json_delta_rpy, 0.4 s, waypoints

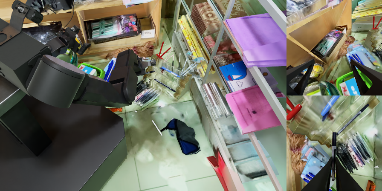R 536 -98 136, 43 -9 -90, -70 -67 -27, 9. L 435 230 291, 92 1 -39, -12 -94 -30, 99. Camera -190 -631 1181, 47 34 -81, 59 -81 0

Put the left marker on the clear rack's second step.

{"right": {"position": {"x": 19.2, "y": -82.5, "z": 3.3}, "rotation": {"roll": 8.7, "pitch": 0.6, "yaw": -24.8}, "grip": 0.04}}
